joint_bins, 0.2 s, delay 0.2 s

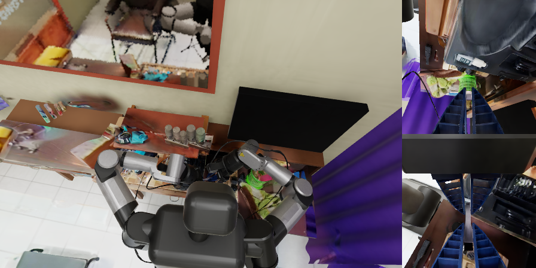R joints -63 -57 47 -105 73 -75 32, 308 -32 238, -23 58 -78, 93 37 0, 13. L joints -89 64 -78 -134 -104 -53 62, 294 1 239, 18 -44 -88, 93 38 0, 9. Camera -85 1 1368, 50 3 -86, 9 -100 2

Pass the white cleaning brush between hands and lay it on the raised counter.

128 128 128 128 128 128 128 85 128 128 128 128 128 128 128 0
